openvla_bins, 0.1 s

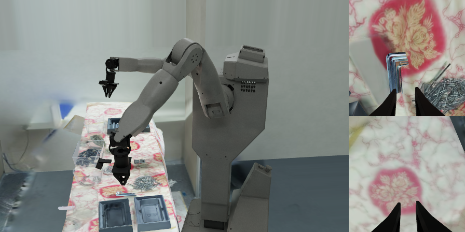R -433 -132 2518, -15 97 18, -93 -20 30, 18. L -212 272 1604, 0 86 51, 5 -51 86, 22. Base. Head 22 56. Camera 866, 0 -94 -34

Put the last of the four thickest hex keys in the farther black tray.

128 128 128 128 128 128 51 130 133 127 128 128 126 66 128 128 128 128 128
